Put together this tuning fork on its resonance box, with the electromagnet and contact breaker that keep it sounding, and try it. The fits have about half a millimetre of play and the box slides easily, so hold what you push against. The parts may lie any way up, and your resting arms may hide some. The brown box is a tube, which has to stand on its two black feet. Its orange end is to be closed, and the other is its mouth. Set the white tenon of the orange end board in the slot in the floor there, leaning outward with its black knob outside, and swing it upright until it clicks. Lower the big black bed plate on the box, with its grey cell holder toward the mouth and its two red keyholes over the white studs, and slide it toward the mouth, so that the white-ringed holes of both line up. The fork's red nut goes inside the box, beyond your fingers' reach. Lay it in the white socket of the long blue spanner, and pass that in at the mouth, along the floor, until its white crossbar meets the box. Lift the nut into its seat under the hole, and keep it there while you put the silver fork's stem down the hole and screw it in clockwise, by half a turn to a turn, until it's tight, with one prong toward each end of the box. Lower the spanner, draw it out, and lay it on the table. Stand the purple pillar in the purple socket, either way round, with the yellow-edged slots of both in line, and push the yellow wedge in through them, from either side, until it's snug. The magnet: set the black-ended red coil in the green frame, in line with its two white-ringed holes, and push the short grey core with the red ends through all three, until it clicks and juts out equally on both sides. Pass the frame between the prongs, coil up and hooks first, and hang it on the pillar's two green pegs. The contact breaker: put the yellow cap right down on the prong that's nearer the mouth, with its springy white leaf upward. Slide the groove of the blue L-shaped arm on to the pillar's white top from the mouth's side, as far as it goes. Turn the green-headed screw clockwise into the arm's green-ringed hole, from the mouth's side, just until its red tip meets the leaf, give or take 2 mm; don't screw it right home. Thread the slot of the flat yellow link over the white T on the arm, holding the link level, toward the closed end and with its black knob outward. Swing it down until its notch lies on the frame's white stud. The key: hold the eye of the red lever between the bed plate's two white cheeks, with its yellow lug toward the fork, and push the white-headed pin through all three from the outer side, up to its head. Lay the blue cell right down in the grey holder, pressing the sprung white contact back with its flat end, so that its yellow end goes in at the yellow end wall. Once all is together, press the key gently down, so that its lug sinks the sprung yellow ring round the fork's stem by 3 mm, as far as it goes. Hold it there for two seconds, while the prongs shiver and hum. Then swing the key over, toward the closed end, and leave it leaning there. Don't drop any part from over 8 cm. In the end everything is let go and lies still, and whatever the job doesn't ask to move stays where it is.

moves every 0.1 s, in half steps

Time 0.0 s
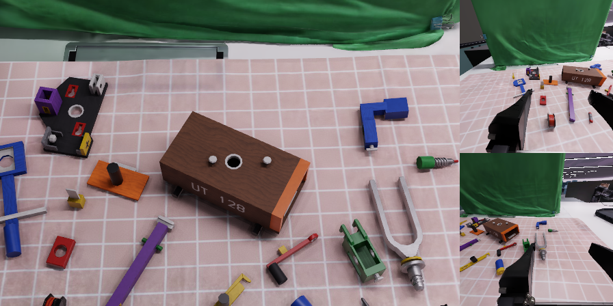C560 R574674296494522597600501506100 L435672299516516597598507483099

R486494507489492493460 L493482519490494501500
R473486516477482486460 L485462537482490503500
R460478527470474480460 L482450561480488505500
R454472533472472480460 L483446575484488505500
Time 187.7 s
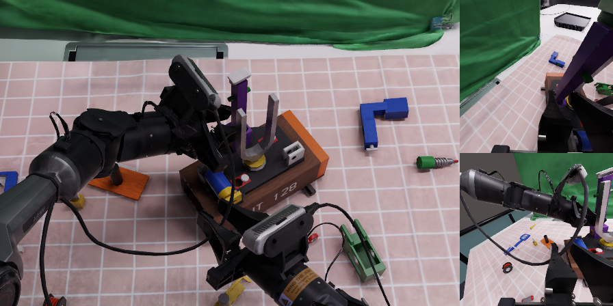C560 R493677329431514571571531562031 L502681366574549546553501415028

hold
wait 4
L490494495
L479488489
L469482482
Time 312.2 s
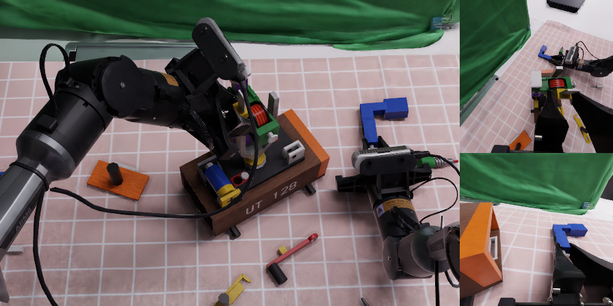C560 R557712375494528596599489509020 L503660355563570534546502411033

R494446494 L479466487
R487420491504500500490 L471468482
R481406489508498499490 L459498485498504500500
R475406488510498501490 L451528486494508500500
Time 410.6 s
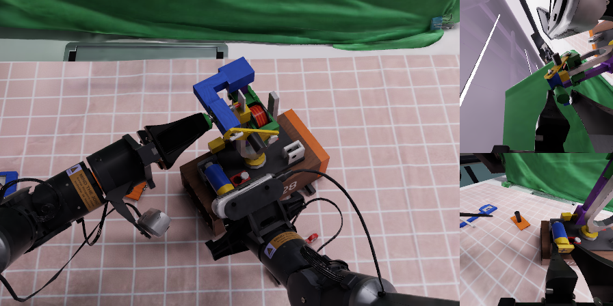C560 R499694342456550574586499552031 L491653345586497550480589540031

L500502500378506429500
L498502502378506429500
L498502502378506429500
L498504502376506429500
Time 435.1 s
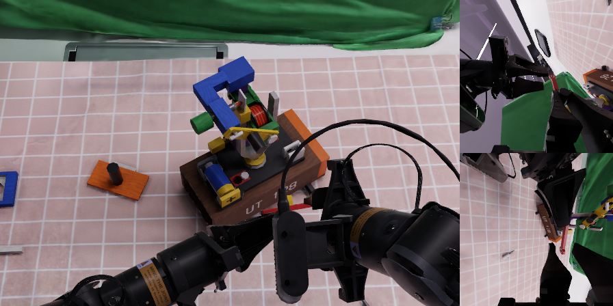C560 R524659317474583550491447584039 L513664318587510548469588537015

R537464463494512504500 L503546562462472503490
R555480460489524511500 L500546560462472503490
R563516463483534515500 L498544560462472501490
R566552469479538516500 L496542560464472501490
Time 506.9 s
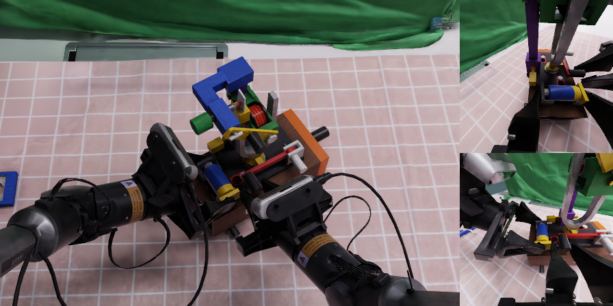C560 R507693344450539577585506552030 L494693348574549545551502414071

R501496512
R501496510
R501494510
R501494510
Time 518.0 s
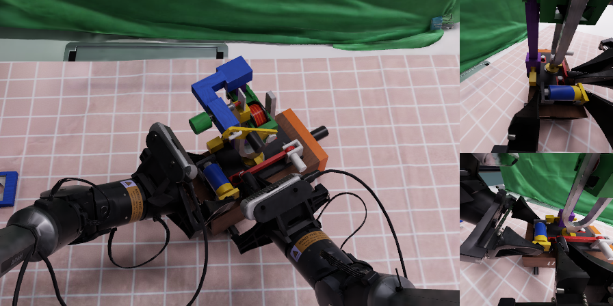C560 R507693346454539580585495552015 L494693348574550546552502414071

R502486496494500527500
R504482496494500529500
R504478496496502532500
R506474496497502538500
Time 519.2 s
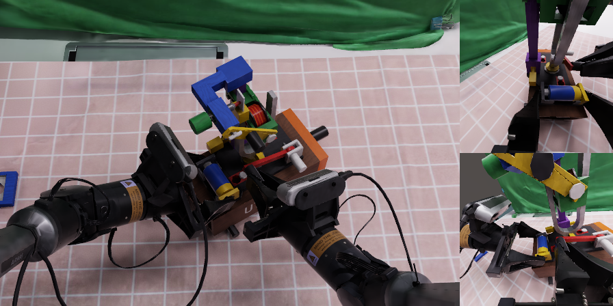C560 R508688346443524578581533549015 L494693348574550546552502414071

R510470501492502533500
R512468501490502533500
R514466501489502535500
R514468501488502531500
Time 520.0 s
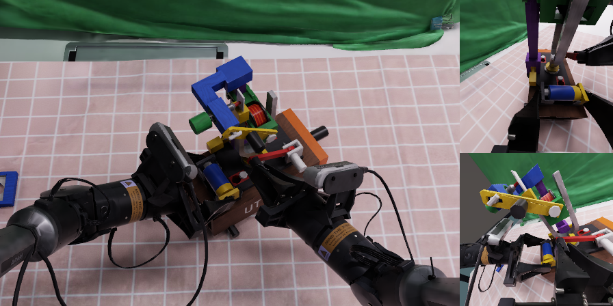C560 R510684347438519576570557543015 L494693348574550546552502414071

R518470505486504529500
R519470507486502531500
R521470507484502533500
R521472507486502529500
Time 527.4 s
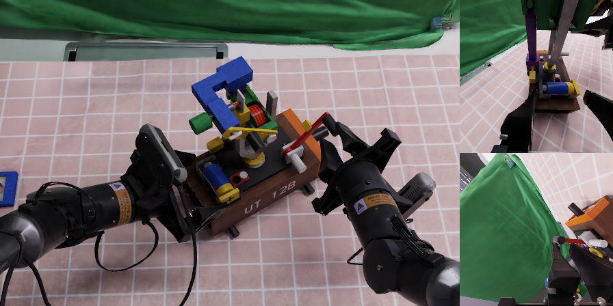C560 R536678357480532593442573463027 L491690345575549545550503414082

R508494469 L473486482
R508496473 L477490484
R507498481 L485494487
R505500486 L485496489
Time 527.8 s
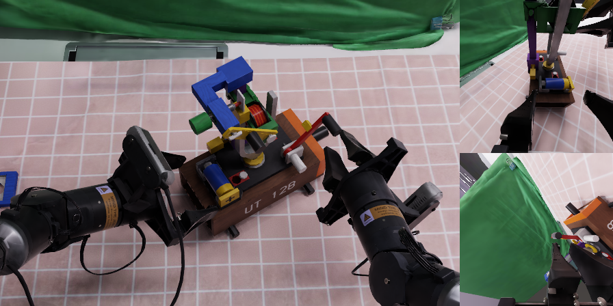C560 R537676353480532593442573463027 L488688343575549545550503414082

R505500486 L485494489
R505500484 L483494489
R507498481 L483492489
R507498483 L485494489
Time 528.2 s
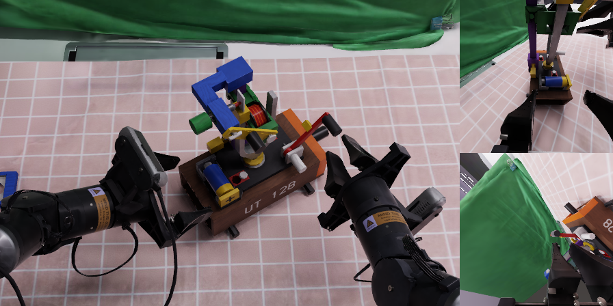C560 R537675351480531593442573463027 L486687342575549545550503414082

R505500490 L489498493
R504504494 L494500494
R502504496 L496502496
R502504496 L496502496
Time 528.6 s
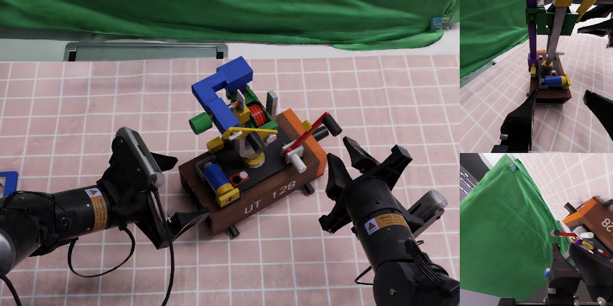C560 R537675350480531593442573463027 L485686342575549545550503413082

R504504498 L496502496
R504504498 L496502496
R502504498
hold
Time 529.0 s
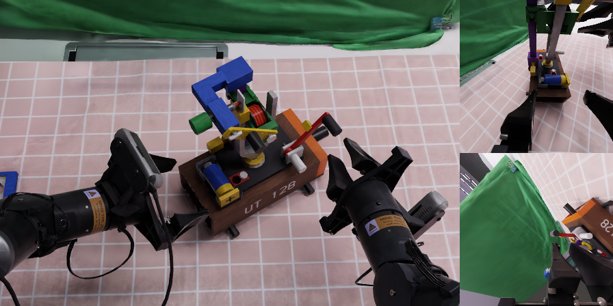C560 R538676350481532593442573463027 L485687341575549545550502414082

hold
hold
hold
hold
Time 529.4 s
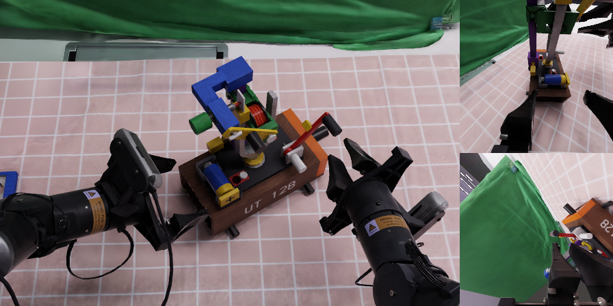C560 R538676350481532593442573463027 L485687341575549545551502414082

hold
hold
hold
hold
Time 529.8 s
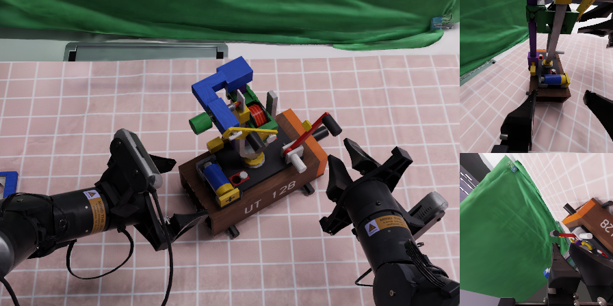C560 R538676350481532593442573463027 L485687341575549545551502414082

hold
hold
hold
hold
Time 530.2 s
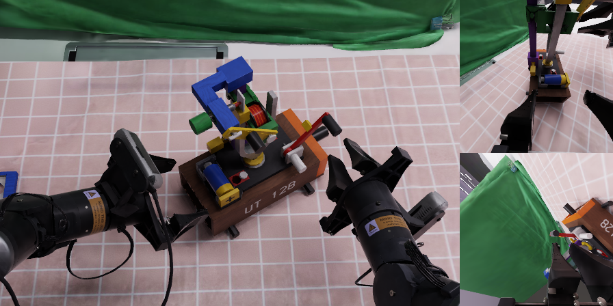C560 R538676350481532593442573463027 L485687341575549545551502414082

done
